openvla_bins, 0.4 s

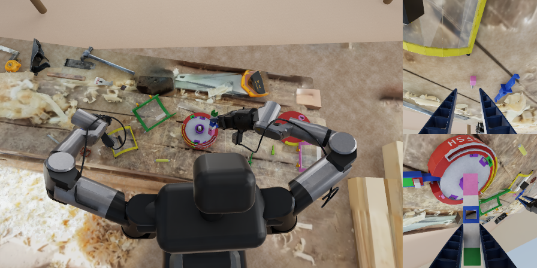R 57 -69 1176, -65 -3 76, -71 36 -60, 22. L -493 -44 1280, -22 1 98, -80 57 -18, 33. Camera 1271, 1 -30 -95

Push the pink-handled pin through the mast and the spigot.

114 128 113 151 120 110 0 128 128 128 128 128 128 85
